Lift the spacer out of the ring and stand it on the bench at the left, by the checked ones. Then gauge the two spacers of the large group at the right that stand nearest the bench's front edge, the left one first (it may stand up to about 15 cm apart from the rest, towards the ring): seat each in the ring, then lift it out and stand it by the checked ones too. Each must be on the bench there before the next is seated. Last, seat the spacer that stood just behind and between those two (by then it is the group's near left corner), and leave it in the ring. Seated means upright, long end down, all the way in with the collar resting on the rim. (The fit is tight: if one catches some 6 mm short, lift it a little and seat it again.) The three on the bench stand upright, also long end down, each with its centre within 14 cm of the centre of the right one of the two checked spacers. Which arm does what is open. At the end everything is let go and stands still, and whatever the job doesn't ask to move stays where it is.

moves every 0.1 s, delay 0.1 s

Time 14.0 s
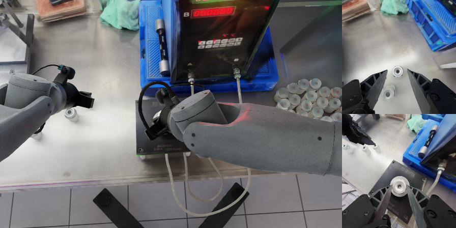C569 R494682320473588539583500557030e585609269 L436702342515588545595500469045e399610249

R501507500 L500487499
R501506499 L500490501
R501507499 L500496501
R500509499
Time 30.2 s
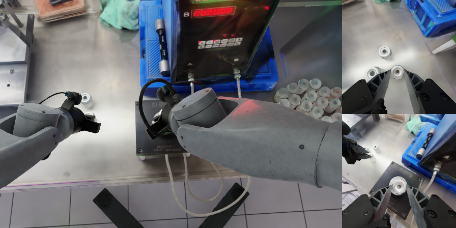C569 R495678319474588539582499557030e569580259 L440707328515588544595500469030e395609243

R498503501 L501500504
R498501501 L500500503
L500500503
L499500502
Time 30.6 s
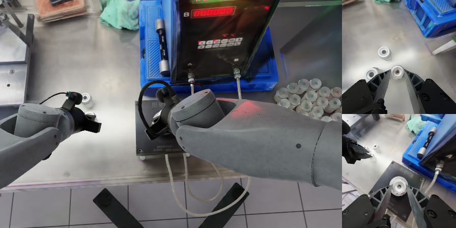C569 R494679320474588540582499557030e568580259 L441708328515588545595500469030e395610243

L499500502
L499500502
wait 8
R500502498 L499500502500500500517
R499503497 L499500502500500500517
R499505497 L500499501501500500512
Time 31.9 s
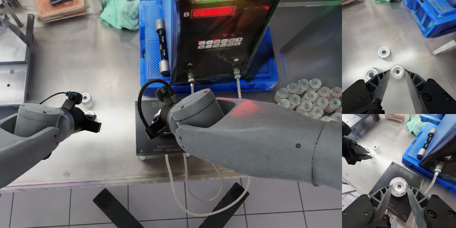C569 R494679320474588540583499557030e568581260 L441708328515588545595499469038e395610243

R499506498 L500498502
R500506499 L500493501
R501507499 L500487502
R501507499 L500481501
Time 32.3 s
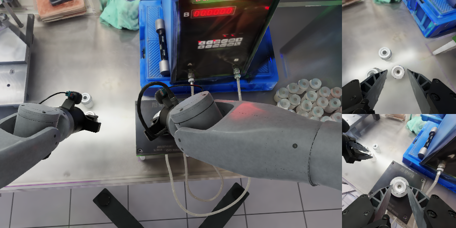C569 R494681320473588540582499557030e568581260 L440707329515588545595500469045e395609243

R501507498 L501479501
R501506498 L501480502
R500504498 L501487502
R500506499 L501490501
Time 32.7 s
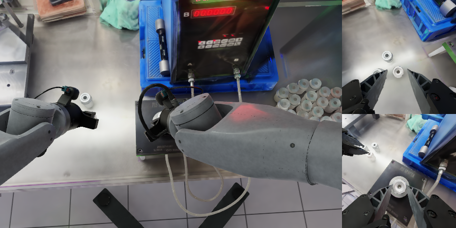C569 R494683319473588540582499557030e567582261 L440700329515588545595500469045e394607240

R500509499 L501490500
R501510499 L501490501
R501506499 L501493501
R501505499 L501496501
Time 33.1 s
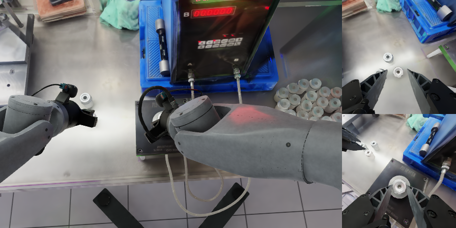C569 R494685319474588540582499557030e567583262 L440698329515588545595500469045e394607240

R500506499 L501497501
R500507499 L501498501
R500506499 L500498501
R501506499
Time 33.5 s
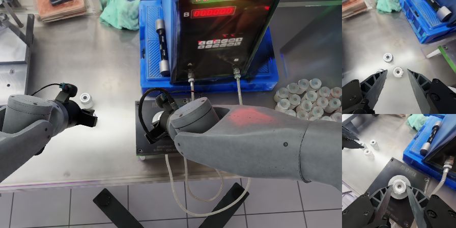C569 R494687319474588540582499557030e566584263 L441697329515588545595500469045e394606239

R501505499
R500503499
hold
hold
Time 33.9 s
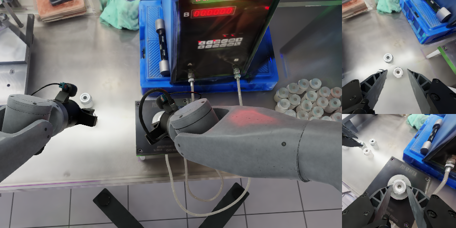C569 R494688319474588540582499557030e566584264 L441697329515588546595500469045e394606239

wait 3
R501501499500500500514
R501501499500500500513
R501501499500500500510
hold
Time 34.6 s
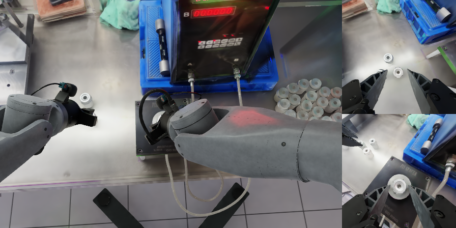C569 R494689319474588540582499557040e566584264 L441697329515588546595500469045e394606239

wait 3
R500491500
R500482500
R508473501500504500500
R517469502500508500500
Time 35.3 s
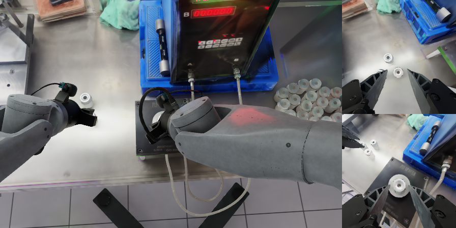C569 R495685319474588540583499556041e568583262 L441697329515588546595500469045e394606239

R513477502501506501500
R520489502501505501500e520500491 L504497499
R531497500500506500500e526504490 L507494498500501500500
R537497500500508500500 L509493498
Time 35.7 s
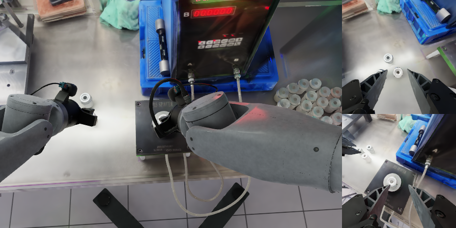C569 R503678320478588542588499548041e573580257 L441696329515588546595500469045e394606239

R525497500500506500500 L506495499
R525498501500505501500 L509493498500502500500
R532499501500507501500 L513490497
R538500500500508500500 L515488497500503501500
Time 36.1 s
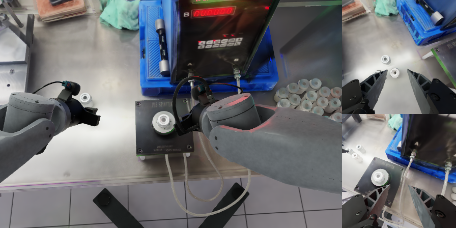C569 R515678320481588544591499540041e582581253 L444693328516588545595499468045e394605239

R525499500501505500500e520507490 L510492497
R525499500500506500500e521509490 L512491497
R531500499500507501500 L517488496499502500500
R537500500500508501500 L521484496500503500500
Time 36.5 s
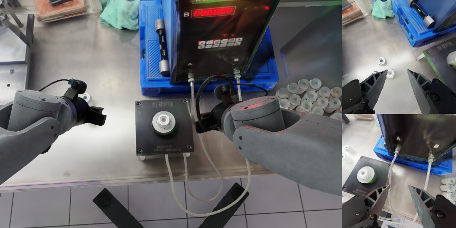C569 R527678320486588545595499532041e590583248 L449689327517588545594500465045e396603240

R525499500500505501500 L514489498
R525499501500505500500 L515492497500502500500
R531500500500507500500 L518492495500502500500
R537500501500508500500 L522489495500503501500
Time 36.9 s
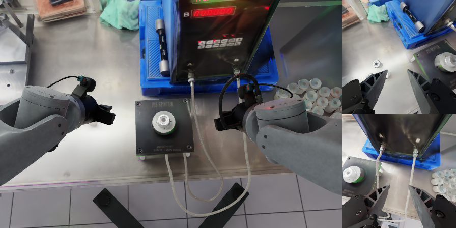C569 R539678321489588546597499524041e597586243 L455684326518588544593499463045e398600241

R525499500500505501500 L516492497
R525499501500506501500 L516494497500502500500
R532499501500507500500 L520496495500502500500
R538499501501508500500e520516482 L524494494500503500500
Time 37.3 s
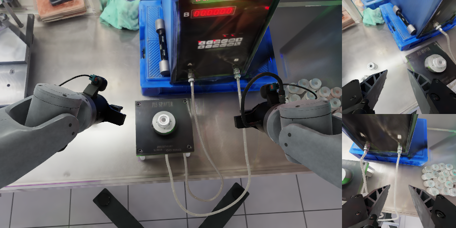C569 R551679321493588547599500515041e603589238 L462681325519588544592499461045e400597243

R526498502501506501500e515514487 L517496496
R525500501500506502500 L516498497501502501500
R532500501500507500500 L521499495
R538501501500509500500 L526500493500503500500
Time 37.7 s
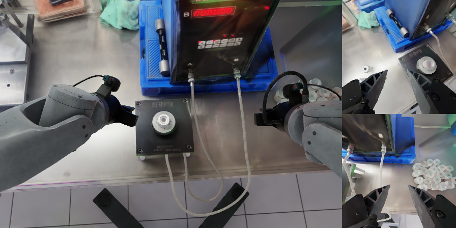C569 R563679321497588547600500507041e609594232 L470679324520588544591500459045e404595245

R525499502501506500500 L517501495
R524505502501506501500 L516502495
R530512501500507500500 L521502495499502500500
R535516500500508500500 L526502493499503501500
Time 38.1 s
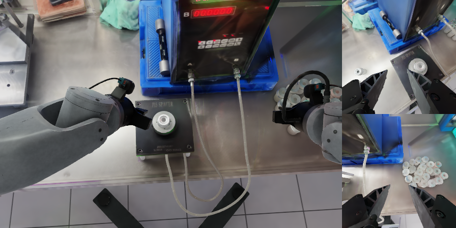C569 R573680321501588548600500499041e612597228 L476679323521587544590500457045e407594248

R523509501500505501500e509515493 L517501496
R516516501500506501500e506514499 L517502496500502500500
R515522502501507500500 L518503496
R515527499499507500500 L519503495500502500500
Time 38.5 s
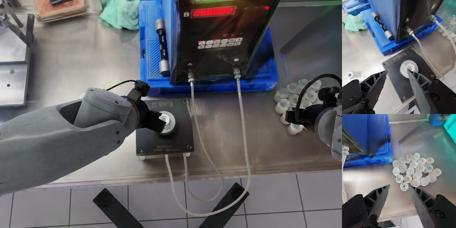C569 R583686322505588548599500490041e615603226 L484679321522588542589500454045e411592251

R510517498499505500500 L512503497
R506514499500504500500 L509504497
R504514500500504500500 L509504498500501500500
R503515499499504500500 L509504497
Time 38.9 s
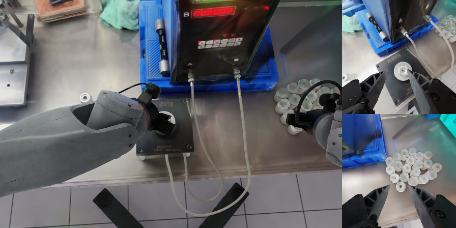C569 R587695322509588547598500481041e616605229 L490680320523588542588500453045e415591254

R503511500499503500500 L508503498500501500500
R502509500500503500500 L506503498
R502505501 L504502499
R501504500 L503503499499501501500
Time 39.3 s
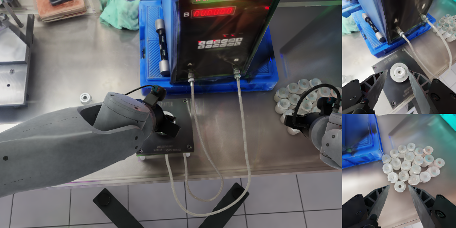C569 R588699322510588546597500477041e615606231 L493681319524588542587500451045e417591255

R501503501500502500500 L502503499
R501504501 L503504498e499505503
R501505501500502499500 L503504498
R501505501500502499500 L502505499500501500500
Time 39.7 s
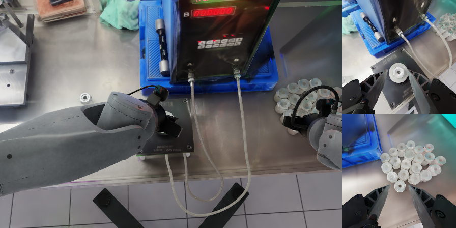C569 R588701322511588546597501475041e615606232 L493681319523588542587500451045e417592256

R501504500500502500500 L501504500
R502501500 L501502499
hold
hold
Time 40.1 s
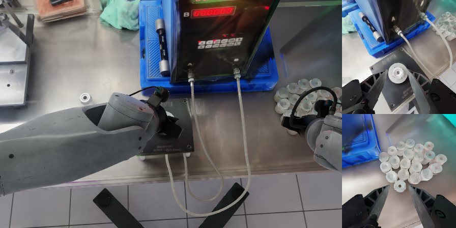C569 R588702322512588546596501473041e615606233 L494682319524588542587500450045e417593256

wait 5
R500505500 L500506498
R501509500 L499510498
R501509499 L498510498
R500507500 L498509499
R499507500 L499507500
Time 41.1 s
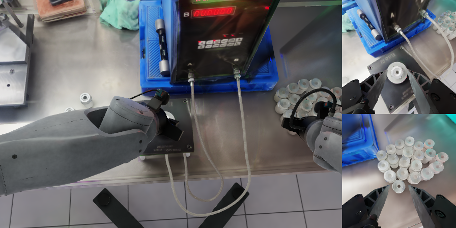C569 R588704322512588546596501473041e614607234 L494684319524588541587500450045e417594257

R499506500 L499507499
R500505500 L499506500
R500504501 L498506500
R499504501 L499506500
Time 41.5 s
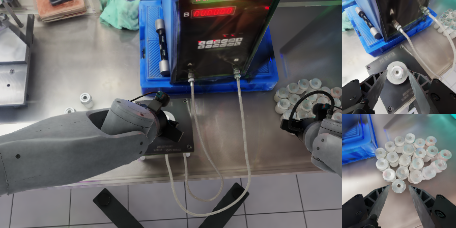C569 R588707321512588546596501473041e614607235 L494687319524588542587500450045e417595258

R499504501 L499506500
R499503501 L499504500
L499502500
R499499501500500500475 L499501500500500500471
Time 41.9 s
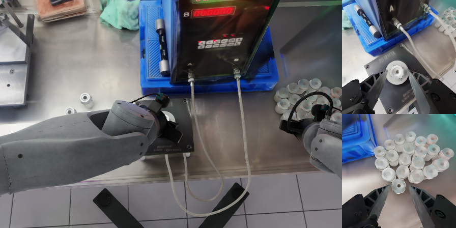C569 R588708321513588546596501473041e614608236 L494688319524588541587500450045e417596258

R500499501500500500475 L499501500500500500471
R500499501500500499485 L499501500500500500483
R500500501500500499487 L499501499500500500487
R499500501500500500487 L499501499500500500487
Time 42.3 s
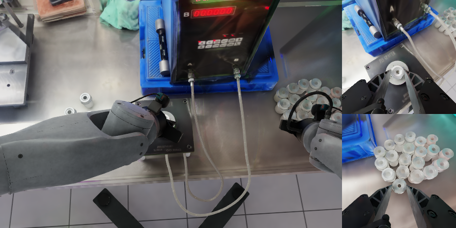C569 R588708322513588545596500473030e614607236 L494688319524588542587500450029e417596258

R500500500500500500487 L500501499499500500487
hold
hold
hold
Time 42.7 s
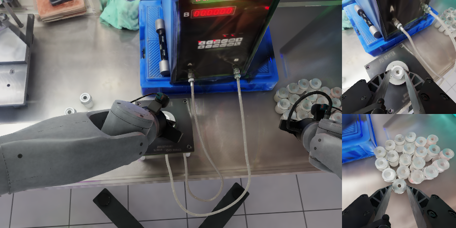C569 R588708322513588545596500473030e614607237 L494688319524588542587500450029e417596258

hold
R500491500 L500495501
R500482500 L501489502
R498471502 L502484502
R498464502 L502481503
R498472503 L502485503
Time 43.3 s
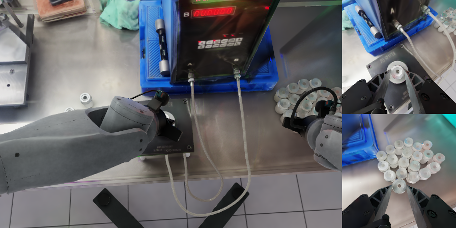C569 R589701321514589544596499472030e614606233 L494686318523589540587500450029e417594258

R497472503502496501490 L502486503
R495469499500493501490 L502485503
R495460503501492501490 L502483503
R496472503502495501490e504504488 L502487503
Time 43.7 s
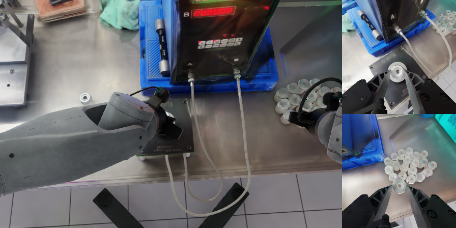C569 R587689321510589545598499479030e616605227 L494682318523589540586500450029e417592256

R489476503502496501490e502501494 L499488504
R479475500500493501490 L495488503
R475468502501491500490 L495486503
R484479502501494499490 L497489502
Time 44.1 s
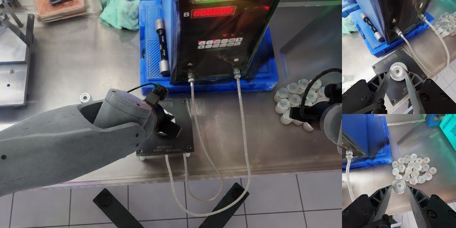C569 R582679321505589546599501488030e616603225 L493679318523589540586500450029e416591254

R479488502501495499490 L491492502502499499490
R469493500500493500490 L484493501501498499490
R462492499500491500490 L479494502
R475496499500494500490 L486494503
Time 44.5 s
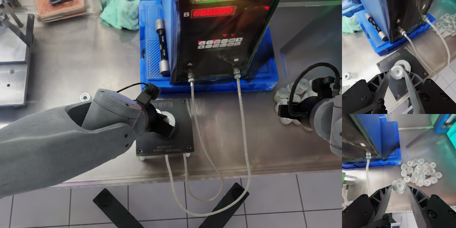C569 R572673321501588547600500497030e613598227 L488677318523588540587500451029e412592251

R475499499500494500490 L482496502501497499490
R468502499500493500490 L475498500501497499490
R462502499500491500490 L469499501501497500490
R475502499499494499490 L480498501
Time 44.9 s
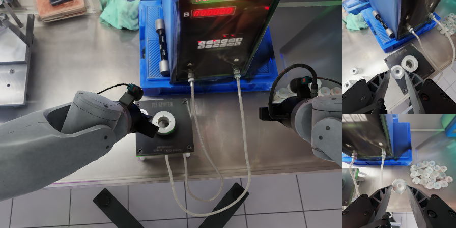C569 R562672321497588548600501504030e610594230 L481677317522588541588500453029e407593247

R474502499499494499490 L480497502502498499490
R467502500500493500490e489494516 L475498501502497499490
R462502499500492500490e487494518 L469499500501496499490
R474503498499494500490 L479498501
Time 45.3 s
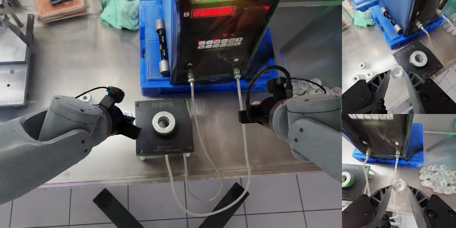C569 R548673321493588547599500515030e605590236 L469678317521588542590500456029e400596241

R474502498499494500490 L480499502501498500490
R468502499500493500490 L475501501501498500490
R462501500500491500490 L470503501501497499490
R474502500500494500490 L480501501
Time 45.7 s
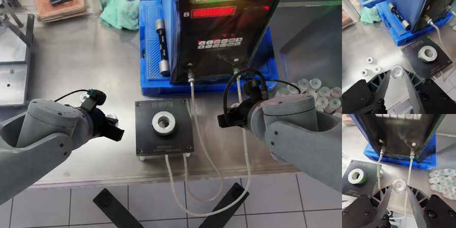C569 R536673320488588546597501524030e600588242 L460679316520588543591500458029e394600235

R475502500500495500490 L483506501501497499490
R468502500500493500490 L480512501
R461501500500491500490 L476517500500497500490
R474501500500494500490 L484511500e495505493
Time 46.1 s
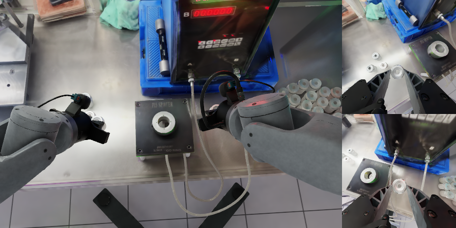C569 R524674320483588545594501533030e593586248 L451684315519588544592500461029e390605231

R474501500500495500490 L490514501500497499490
R468501500500494500490 L490520504502497499490
R461501499500491500490e481503519 L488527501501497500490
R474502500500494500490e489505514 L492518500
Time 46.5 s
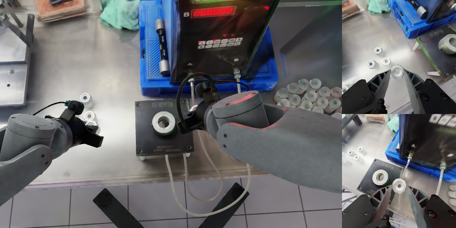C569 R512674319480588543591501542030e586584253 L447692315517588544593500464029e389608230

R477503500499495500490 L496516502500498500490
R476503500500494500490 L497517504501497499490
R474503499500493500490 L498518501
R482503499500496500490 L498512502
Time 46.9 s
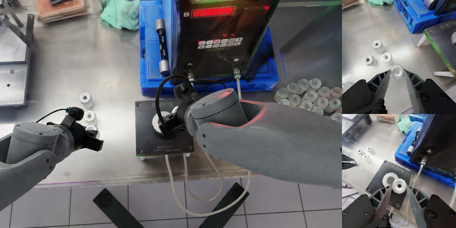C569 R502675319476588541587501549030e581585258 L445700315517588544594499466029e389610231

R486504500500496500490 L499509503501499501490
R488505500500496500490 L499508503
R490506500499496500490 L500507502501498500490
R491505500500497500490 L499505503
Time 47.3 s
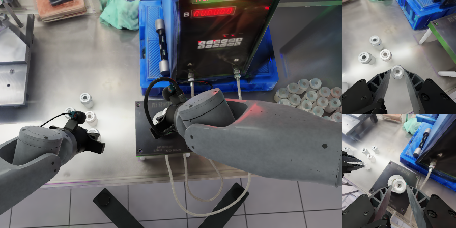C569 R497676319474588540584500554030e577586260 L445705314516588545595500468029e389611233

R493503500500498501490 L499504503
R494502500 L499502503
R496503500 L500502503
R497504500 L500502504
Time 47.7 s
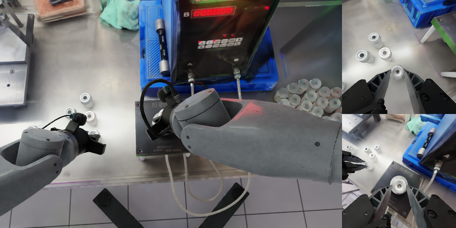C569 R495678318473588539583501556030e576587262 L445707314515588545595500469029e390612234

R497505500 L499502504
R498505500 L499501504
R499503500 L499500503
hold
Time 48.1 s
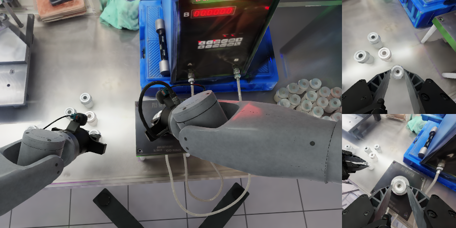C569 R494679318472588539582501557030e575587263 L445708315515588545595500469030e390612235

hold
hold
R500502501 L499500501500499500517
R501503502 L499500501500499500517
R501504501 L500499501500500500512
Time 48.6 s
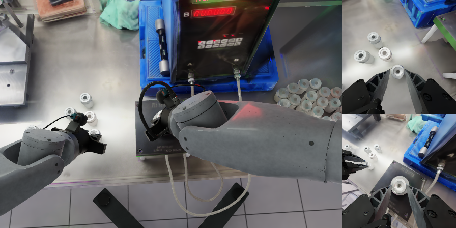C569 R494680318472588539582501557030e575588263 L445708315515588545595500469038e390612235

R500505500
R500505500 L501491501
R500506499 L500482501
R499507499 L499471498501500500537
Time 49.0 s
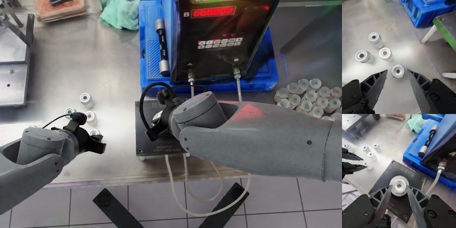C569 R494682319472588539583501556030e575588263 L445706315515588545595500469045e390612234

R499507499 L498466495501500500537
R500506499 L500475496501500499523
R500506499 L499480494501499499505
R500507499 L497483489
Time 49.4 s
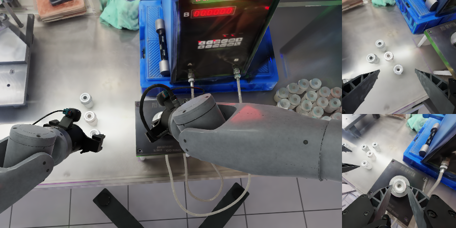C569 R494684319472588539583501556030e575589264 L444696313515588545595500469081e387611228

R500507499 L497484490
R500506499 L497487491
R500504499 L498491494
R500504499 L499493495
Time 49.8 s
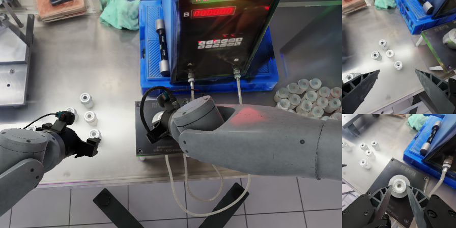C569 R494686319472588539583501556030e574590265 L443691309514588545595500469081e385613222

R500505499 L499495494
R500505499 L499495495
R500504499 L499496496
R500504499 L499496496
